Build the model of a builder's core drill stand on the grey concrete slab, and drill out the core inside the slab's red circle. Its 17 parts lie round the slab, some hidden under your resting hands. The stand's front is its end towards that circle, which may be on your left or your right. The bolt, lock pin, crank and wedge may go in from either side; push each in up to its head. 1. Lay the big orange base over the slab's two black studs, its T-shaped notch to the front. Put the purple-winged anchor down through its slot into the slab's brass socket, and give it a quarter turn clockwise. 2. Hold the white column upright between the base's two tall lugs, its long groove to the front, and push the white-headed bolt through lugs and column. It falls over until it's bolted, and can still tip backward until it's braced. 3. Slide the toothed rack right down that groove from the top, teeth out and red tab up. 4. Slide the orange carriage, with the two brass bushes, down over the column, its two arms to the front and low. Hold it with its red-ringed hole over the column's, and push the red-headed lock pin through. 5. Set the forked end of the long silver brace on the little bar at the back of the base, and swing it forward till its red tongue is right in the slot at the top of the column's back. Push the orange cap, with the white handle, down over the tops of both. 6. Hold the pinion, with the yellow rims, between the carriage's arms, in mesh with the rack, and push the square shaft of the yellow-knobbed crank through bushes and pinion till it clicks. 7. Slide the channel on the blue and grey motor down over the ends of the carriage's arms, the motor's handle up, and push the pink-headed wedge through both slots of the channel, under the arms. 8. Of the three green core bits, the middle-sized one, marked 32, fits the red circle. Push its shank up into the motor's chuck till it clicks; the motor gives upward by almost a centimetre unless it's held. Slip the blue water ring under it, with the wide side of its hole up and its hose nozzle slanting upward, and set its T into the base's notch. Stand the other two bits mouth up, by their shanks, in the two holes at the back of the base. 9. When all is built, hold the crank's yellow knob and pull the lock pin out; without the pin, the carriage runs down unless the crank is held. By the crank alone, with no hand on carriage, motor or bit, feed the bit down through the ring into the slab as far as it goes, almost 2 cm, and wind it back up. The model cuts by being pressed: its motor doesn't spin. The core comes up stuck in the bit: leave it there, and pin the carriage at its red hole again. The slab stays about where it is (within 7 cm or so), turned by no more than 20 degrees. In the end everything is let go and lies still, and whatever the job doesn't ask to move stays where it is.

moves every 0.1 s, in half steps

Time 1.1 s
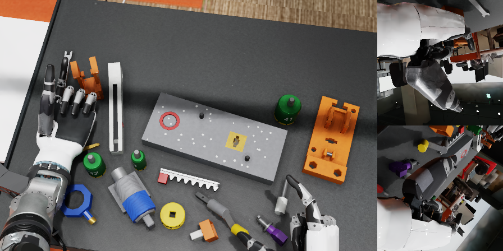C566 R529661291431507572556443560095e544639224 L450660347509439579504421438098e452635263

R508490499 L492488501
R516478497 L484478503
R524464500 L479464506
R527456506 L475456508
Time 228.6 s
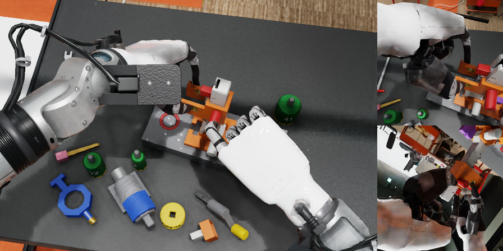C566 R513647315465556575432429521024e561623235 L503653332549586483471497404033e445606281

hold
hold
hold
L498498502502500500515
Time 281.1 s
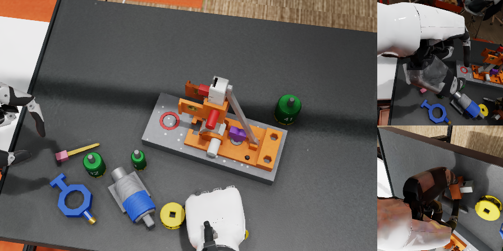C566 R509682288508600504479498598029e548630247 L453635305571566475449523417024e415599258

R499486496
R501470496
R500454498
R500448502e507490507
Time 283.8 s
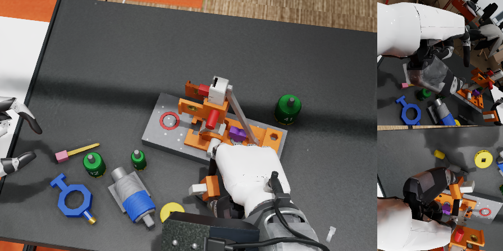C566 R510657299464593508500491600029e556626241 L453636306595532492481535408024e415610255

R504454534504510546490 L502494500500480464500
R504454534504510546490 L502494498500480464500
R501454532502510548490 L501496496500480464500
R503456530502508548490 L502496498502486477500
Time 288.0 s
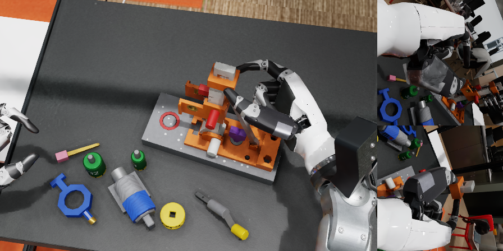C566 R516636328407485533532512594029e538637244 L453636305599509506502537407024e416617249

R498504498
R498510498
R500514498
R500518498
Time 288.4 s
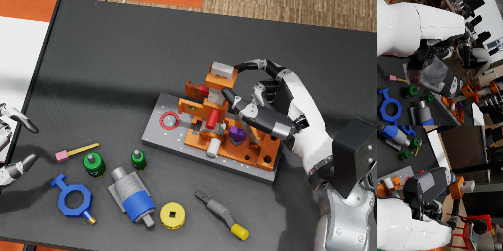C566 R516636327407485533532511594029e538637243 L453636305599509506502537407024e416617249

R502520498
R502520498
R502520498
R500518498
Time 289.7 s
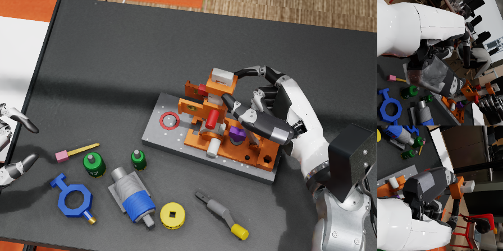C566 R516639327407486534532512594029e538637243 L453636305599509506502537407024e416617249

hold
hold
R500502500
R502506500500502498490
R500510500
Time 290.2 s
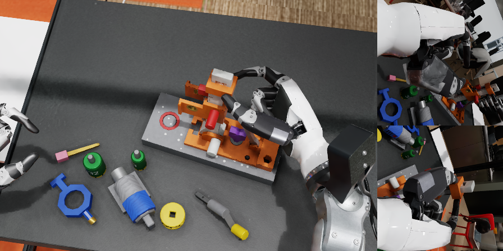C566 R516640327407487534533512594029e538637243 L453636305599509506502537407024e416617249

R500512500
R500508500
R500506500
hold
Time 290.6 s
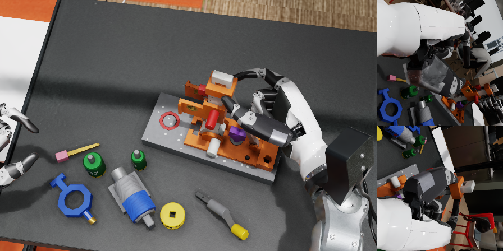C566 R516641327407487535533511594029e537637243 L453636305599509506502537407025e416617249

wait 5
R500502500498498500514
R500502500498498500510
R500502500498498500508
hold
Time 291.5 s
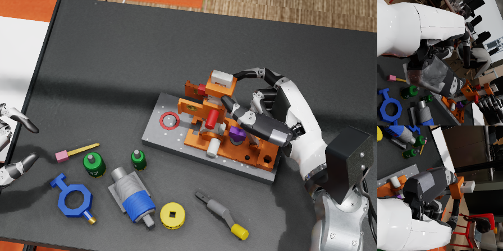C566 R516641327407487534533511594029e537637243 L453636305599509506502537407025e416617249

hold
hold
R502502500500500500515
R504502497500500500515
R515500493500500500509
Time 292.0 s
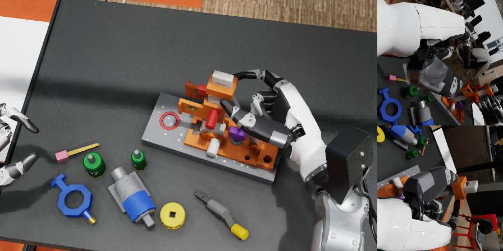C566 R516642327407488534532513594038e538637243 L453636305599509506502537407025e416617249

R523496492
R527494491
R522492496505502503500
R518490497507502503500
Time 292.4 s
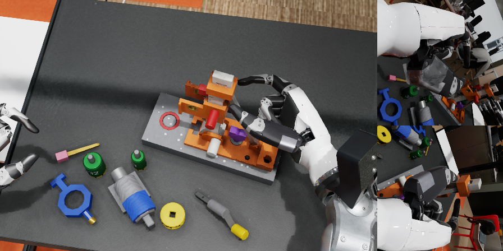C566 R519643326406488533532514594038e539637243 L453636305599509506502537407025e416617249

R518492497506502501500
R522488496506502501500
R522488496506502501500
R521490494
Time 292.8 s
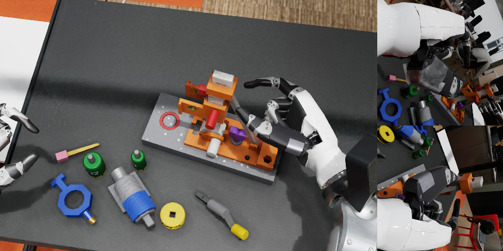C566 R522644325406488533532514594038e540636243 L453636305599509506502537407025e416617249

R516490497
R512488500
R508490501
R506488501
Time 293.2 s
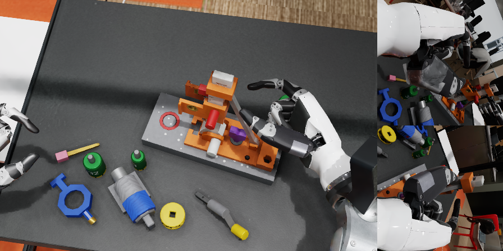C566 R523644324407488533532514594038e541636243 L453636305599509506502537407025e416617249

R506486501
R506486501
R504490501
R502494502
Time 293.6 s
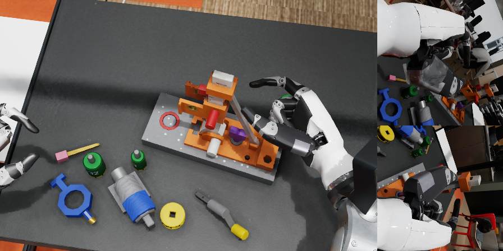C566 R523642324407487534532512594038e541636243 L453636305599509506502537407025e416617249

hold
hold
hold
R498500486504494485500
R495502472508488472500
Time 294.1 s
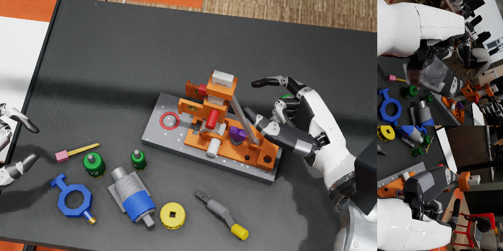C566 R524642323406489533532510594038e542636242 L453636305599509506502537407025e416617249

R487512460510480460514
R480522455507478456514
R478530453507478456509
R476530453507478456500
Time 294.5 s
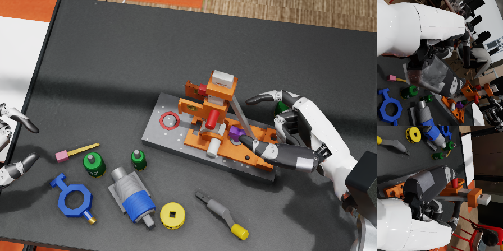C566 R522645316403511521521499598048e545636238 L453636305599509506502537407025e416617249

R474532456507476456500
R475532458507476456500
R475536458507476458500
R475536458507476458500
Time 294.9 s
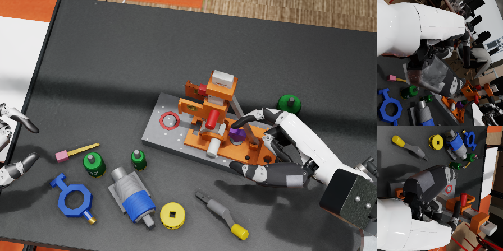C566 R518650309406534508506491599048e548636235 L453636305599509506502537407025e416617249

R473538460509474458500
R473538462510474460500
R474540464510472460500
R476542465510474462500
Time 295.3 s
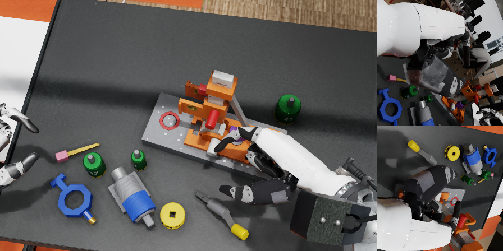C566 R513656302416555497486485598048e549635234 L453636305599509506502537407025e416617249

R475544470512472462500
R473544472512472464500
R472544476512470464500
R472542480513470465500
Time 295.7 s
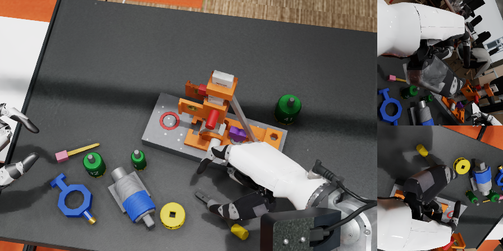C566 R508662298431572487466483593048e549634235 L453636305599509506502537407025e416617249

R473544484513468467500
R473546484513468469500
R472548488511468470500
R470546491511468470500
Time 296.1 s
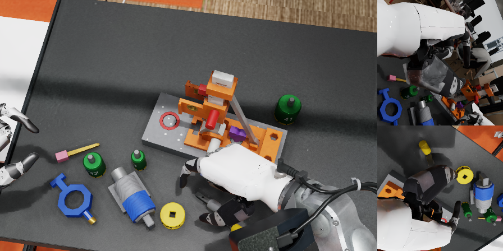C566 R503669296449584482445484582048e549634239 L453636305599509506502537407025e416617249

R481532495507478481500
R486530498506482485500
R487528504504486487500
R485528507504486487500
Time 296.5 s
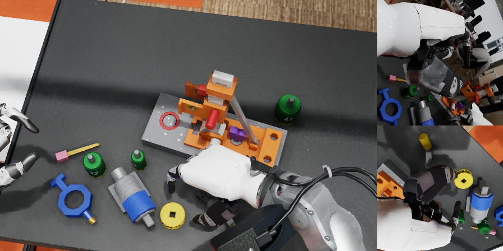C566 R500674296460589480434487574048e547633243 L453636305599509506502537407025e416617249

R488524504502490489500
R492520501501494494500
R494518501
R494516501
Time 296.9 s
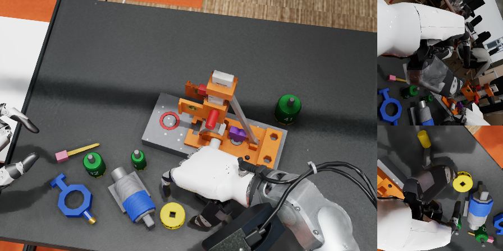C566 R499677295465591479430489571048e546632246 L453636305599509506502537407025e416617249

R494516503
R494516503
R494512503
R496504503
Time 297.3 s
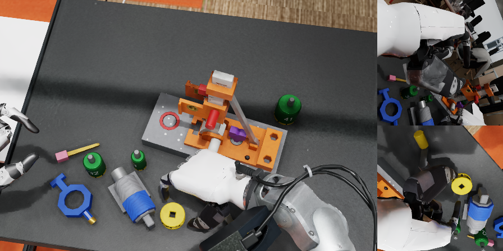C566 R498680295465591479430489571048e545633246 L453636305599509506502537407025e416617249

R497500505
R499498504
R499500504
R499498504
hold
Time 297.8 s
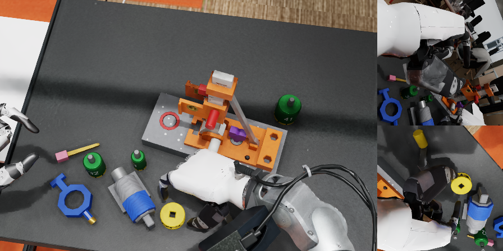C566 R498680295465591479430489571048e545633246 L453636305599509506502537407025e416617249

hold
hold
R496514501
R492530499
R489540496
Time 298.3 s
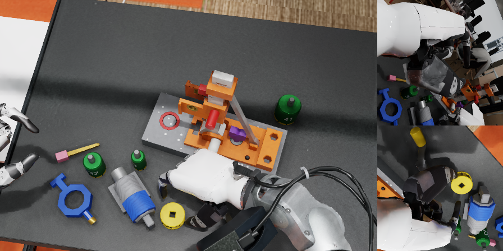C566 R497682296464591480431488572048e544633246 L453636305599509506502537407025e416617249

R490540489
R494528491
R497520492
R497510494
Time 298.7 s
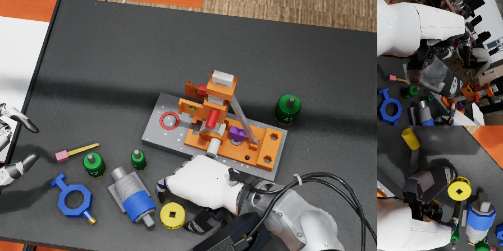C566 R496686295464591480431489572049e543633247 L453636305599509506502537407025e416617249

R497506494
R497504496502498500485
R495504495500498500485
R497504494500498500460
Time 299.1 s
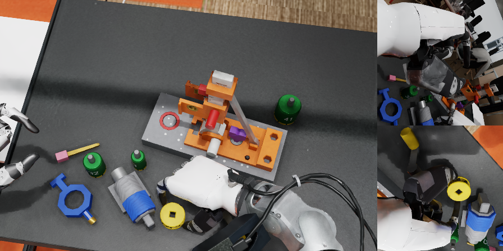C566 R496687295464591480431488571039e542633247 L453636305599509506502537407025e416617249

R497504494500500500461
R499502496500500500469
R500502498500500500469
R502502498498500500469
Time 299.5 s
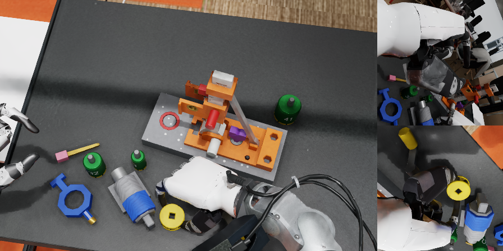C566 R495687295464591481431488571037e543633247 L453636305599509506502537407025e416617249

R502486498
R502470498
R500454500
R497442509
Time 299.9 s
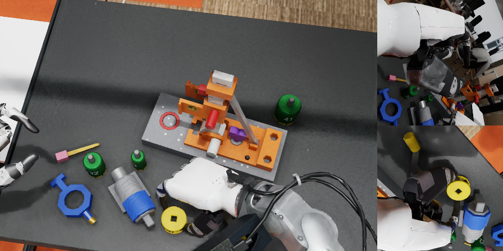C566 R496683294466592478430491571037e544633245 L453636305599509506502537407025e416617249

R495440509503502504490
R495442507
R495442507
R497442507503502506490
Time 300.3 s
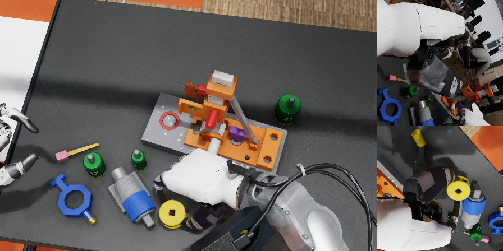C566 R496675294466592479430491570037e545633244 L453636305599509506502537407025e416617249

R499458506503502506490
R499474506
R499488504
R499490504
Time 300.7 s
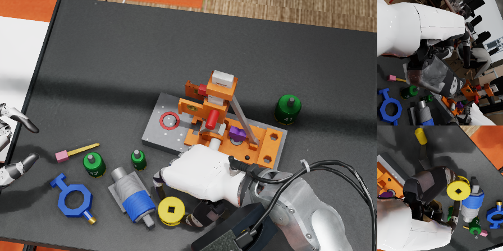C566 R496672294465591479430489570037e546633244 L453636305599509506502537407025e416617249

R499490506
R501494504
R501496504
hold
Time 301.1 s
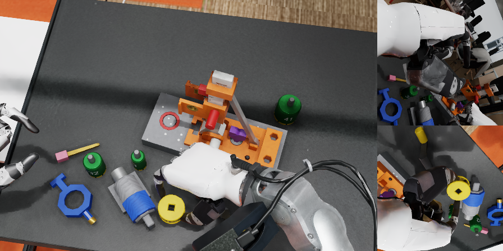C566 R496671295464591480430488571037e546633244 L453636305599509506502537407025e416617249

hold
hold
R502470500497498509490 L516488497511504504516
R504440497496496515490 L529476493522508511516
R503436495497496517490 L535476488524512512510
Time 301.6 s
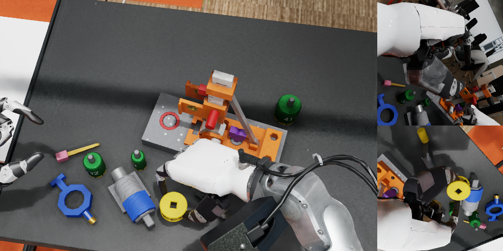C566 R496666295460589478431486571037e547632245 L455633306599512505500543410035e415616250

R502428498489496522490 L543482481527514516500
R506422501482496525490 L551484479529514517500
R509432505482498523490 L549490478523514516500
R513436506478500526490 L553486477527514518500
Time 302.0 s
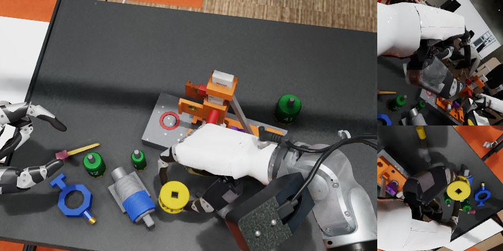C566 R497654295450581469431484571037e549628248 L463631303598520501489556418036e415614251

R516432510472502527490 L557482478534512519500e492492489
R519422515469504532490 L567482475540512524500e491492483
R519422517467504532490 L567478477545510525500
R518436513472504527490 L569474478549508524500
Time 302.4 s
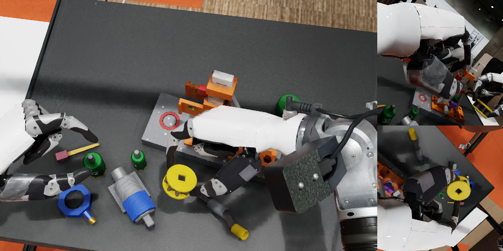C566 R500642297437565458435485574037e549624253 L473629298594533501476569432036e413612248

R516448512477504522490 L567476479548506522500
R509470505486502512490 L567480479548504522500
R507484503493502505490 L563482479546502521500
R502494502 L544484485535502513500
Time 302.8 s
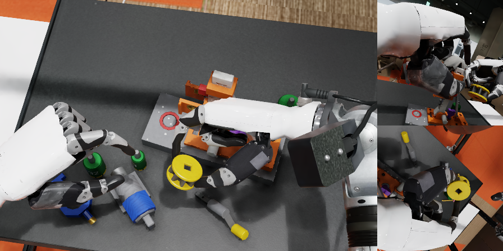C566 R501637298432556453437486576037e549622255 L483627295589544508465580451036e412611246

R502496502 L539490490528500510500
R502496502 L535496492521500507500
R502496502 L535498492519500507500
L529498493517500505500
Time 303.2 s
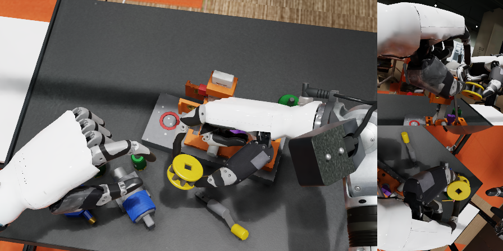C566 R501637298432556453437487576037e549622255 L489628293587547514461583460036e413613246

Re508490501 L521496494513500504500
Re508490501 L518498497508502501500
L516500497
R496504499 L516506497
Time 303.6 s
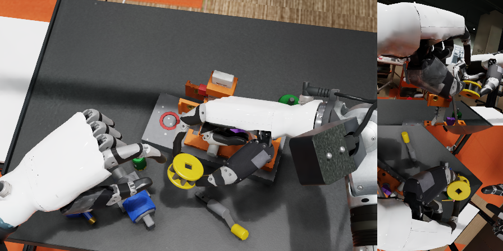C566 R501636298432556453437487576037e550621255 L491628293587548515460584464036e414615246

L514510498
L514510500
L512504498
L508500499
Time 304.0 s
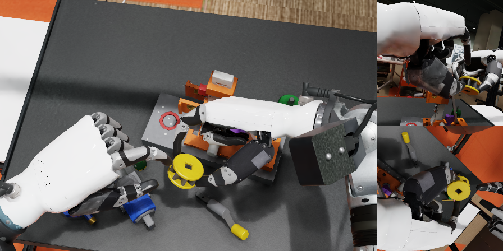C566 R501637298432556453437487576037e550621255 L493630294586548515460584463036e415617247

L506496497
L506494497
L506494497
L506494497
L503494495
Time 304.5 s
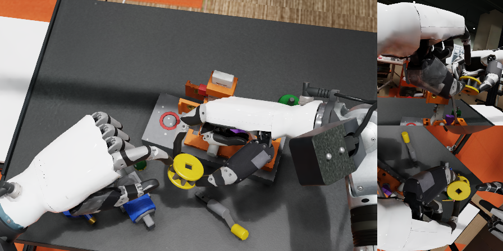C566 R502637298432556453437487576037e550621255 L493630294586548515460584464036e415617247

L504496497
L502496498
hold
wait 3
L505510503
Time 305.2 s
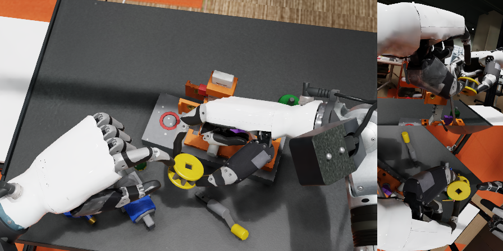C566 R502637298432556454437487576037e550621255 L493630293587547515460585465036e415617247

L509516505
L511522506
L511522504
L511520502
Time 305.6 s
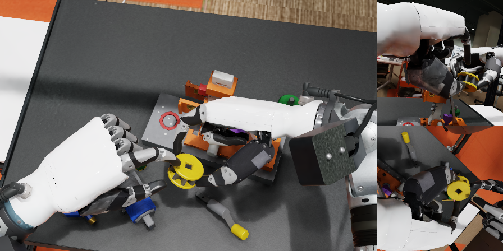C566 R502637298432556454437487576037e550621255 L495632294587547515460585465036e416620248

L511516502
L508514501
L508510501
L506508501
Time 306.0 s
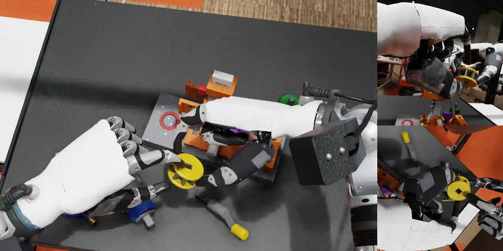C566 R502637298432556454437487576037e550621255 L496634294587548515460584464036e417621248

L504504501
L504504499500502500485
L506502499500502500485
L506502499500502500469
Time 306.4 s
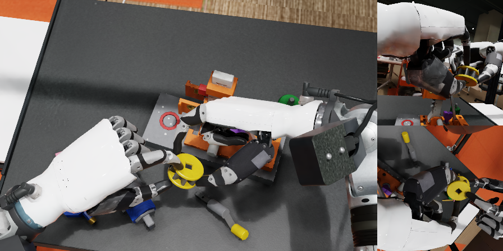C566 R501637298432556453437487576037e550621255 L497635295587547515460585465024e418622249

L506502499500500500477
L504504497498500500486
L504504497498500500486
L502504498498502500486
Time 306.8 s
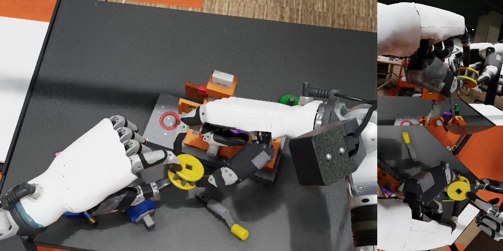C566 R502637298432557453437487576037e550621255 L497635295587547516460585465020e418622249

L502504498
L502504498
L502504498
hold
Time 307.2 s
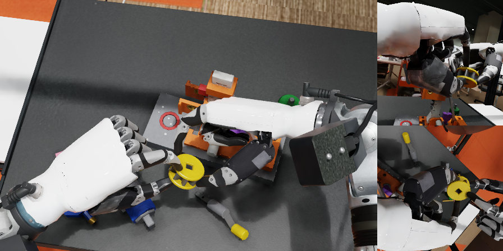C566 R502637298432557453437487576037e550621255 L497635295587547515460585465020e418622249

hold
hold
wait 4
R498498500500500502514
R498498500500500502510
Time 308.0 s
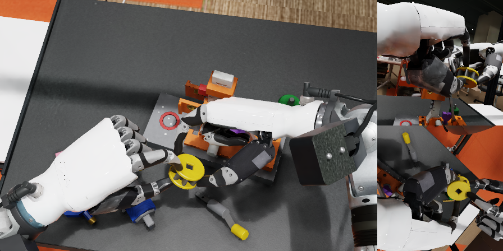C566 R502637298432556453437487577037e550621255 L497635295587547515461585465021e418622249

R498498500500500502508
hold
hold
hold
R500498500500500500517
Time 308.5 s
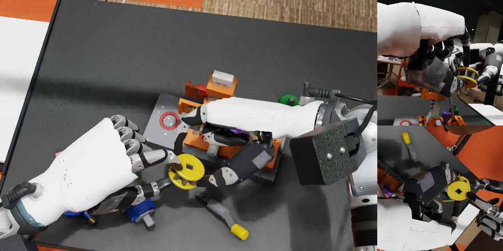C566 R502637298432556453437487576039e550621255 L497635295587547515460585465021e418622249

R500496502500500500517
R507484507500500500510
R516474512 L500494502
R523468514 L500494500
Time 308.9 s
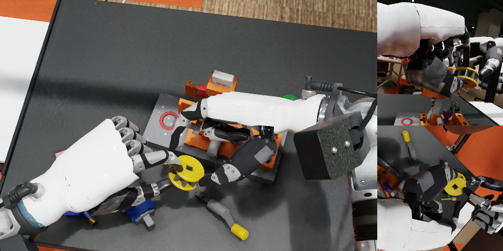C566 R502633299431556454437485576048e550619257 L497636294586549514459583464021e418622249

R527468516 L500494498
R523490506495500495500 L499488504503498495490
R518504501495500495500 L499488506504498497490
R514510498495500495500 L499492506
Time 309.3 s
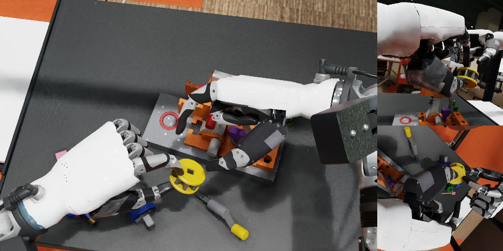C566 R504629301430555454437483576048e550616259 L497636294587548513459584464021e418622249

R509512494497500492500 L499494504
R510510496497500492500 L499496504
R510510496497500492500 L498498502
R508514497495502495500
